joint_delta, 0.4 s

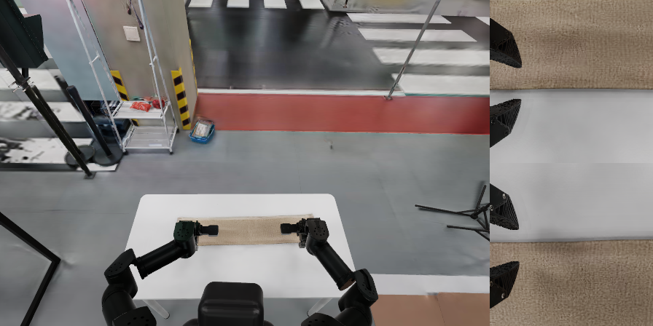R joints -45 -45 53 -82 28 24 72, 525 -325 45, 15 1 -99, 99 6 15, 42. L joints -55 40 -74 -97 -21 57 -68, 495 215 45, 15 1 -99, -99 -6 -15, 42. Camera -49 -32 1324, 65 1 -76, 2 -100 1

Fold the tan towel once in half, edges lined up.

R498508503522501489490501 L509495501507501501511501
